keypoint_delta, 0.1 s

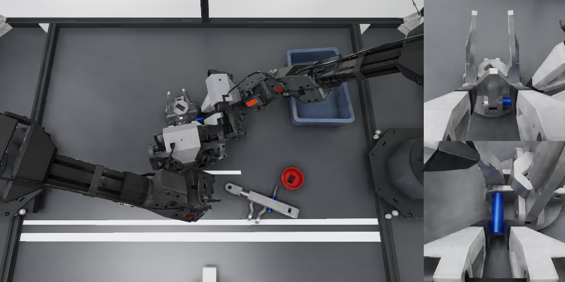R -32 680 264, -75 66 -9, -21 -10 97, 11. L -70 614 228, -17 44 88, 98 0 19, 30. Camera 704, -1 96 29, 100 1 0

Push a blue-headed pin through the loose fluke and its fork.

R498498499498498504500499495 L500500500472500494529500506
